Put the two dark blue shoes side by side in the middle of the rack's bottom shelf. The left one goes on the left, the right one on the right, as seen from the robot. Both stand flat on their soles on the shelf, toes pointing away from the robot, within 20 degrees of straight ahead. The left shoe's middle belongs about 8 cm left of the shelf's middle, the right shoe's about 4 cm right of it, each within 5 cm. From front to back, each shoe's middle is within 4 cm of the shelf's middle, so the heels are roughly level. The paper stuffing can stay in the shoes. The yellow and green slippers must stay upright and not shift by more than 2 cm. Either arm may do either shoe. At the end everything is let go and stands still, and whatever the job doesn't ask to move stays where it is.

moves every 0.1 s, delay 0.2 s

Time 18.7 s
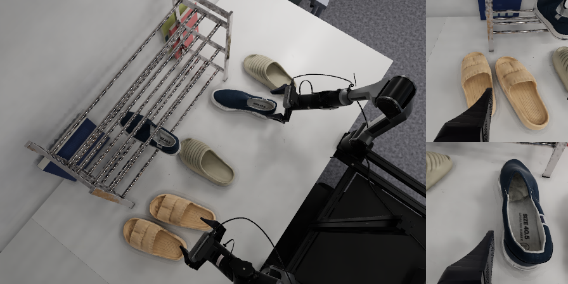C574 R560782372420558516521502598100 L489750250435559548560500580099

R492506499
R493506499
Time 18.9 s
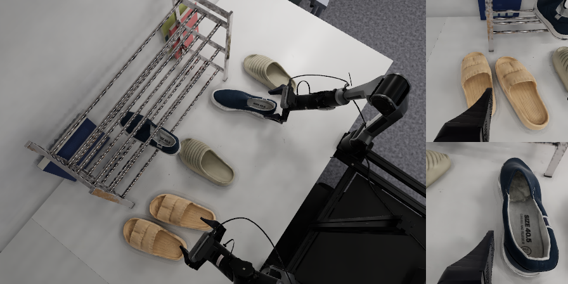C574 R558784372420558516521501598100 L489750250435559548560500580099

R493505499
R493504499
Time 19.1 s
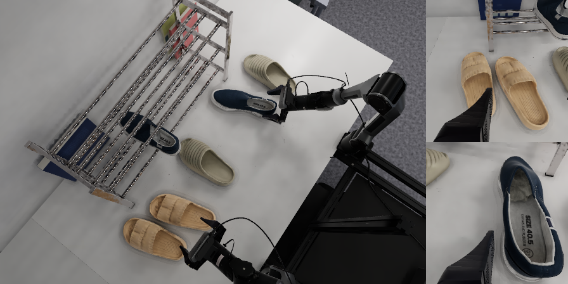C574 R557785372420558516521501598100 L489750250435559548560500580099

R493504499
R495503499501500501494
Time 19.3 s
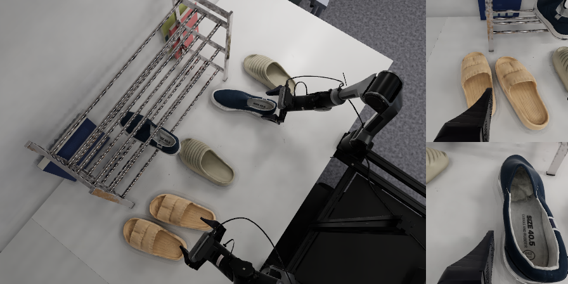C574 R556786372420558516521501598100 L489750250435559548560500580099

R496501498501500501494
R497500498501499501460
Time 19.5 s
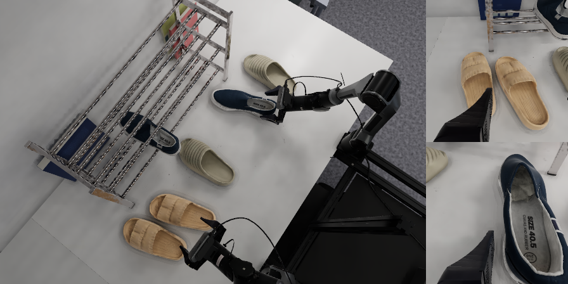C574 R556787373420558516521501598098 L489750250435559548560500580099

R498499498501499501460
R499499498501499501460
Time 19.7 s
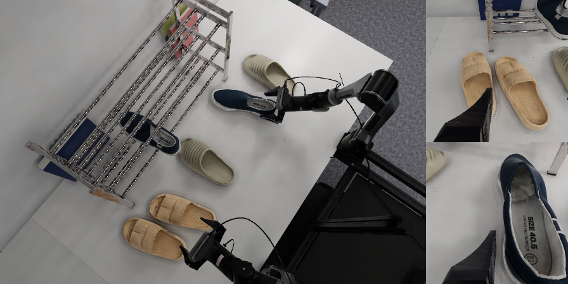C574 R555787373420558517521501598087 L489750250435559548560500580099

R499499498501499501460
R499499498501499501460
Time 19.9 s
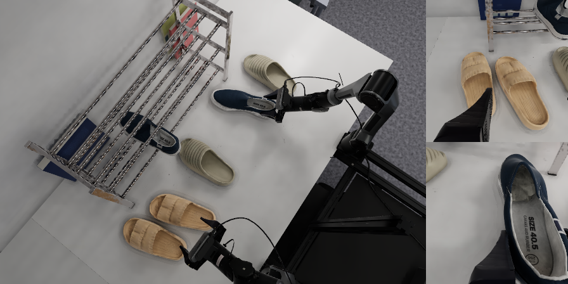C574 R555787373420557516521502598067 L489750250435559548560500580099

R499499498501499500460
hold
